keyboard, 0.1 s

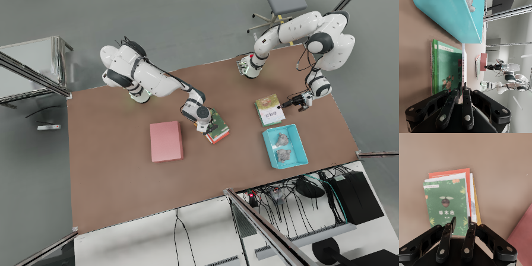R 49 1065 291, 9 99 8, -85 12 -51, 34. L 673 1079 448, -89 37 -27, -35 -93 -12, 6. Camera 1167, 0 98 20, 100 0 0

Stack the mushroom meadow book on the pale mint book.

R> d1 f8 s2 L> a1 f1 l1 z16
